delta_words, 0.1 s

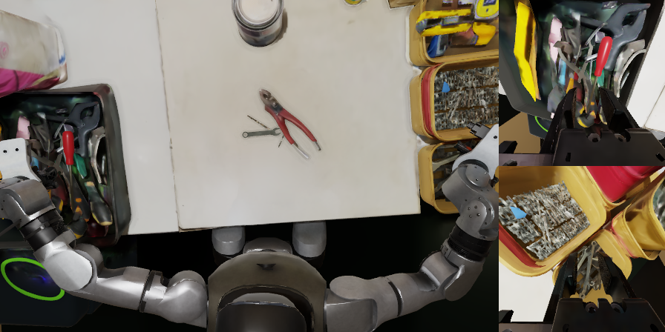R 427 739 -28, 55 75 37, 79 -31 -53, 28. L -481 704 -80, -23 96 15, 96 20 18, 32. Camera 874, -6 99 -9, 100 6 0

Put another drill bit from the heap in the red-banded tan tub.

R left 32 up 9 away 30 tipaway 3 ccw 8 tipleft 1 open 1 L right 0 open 1
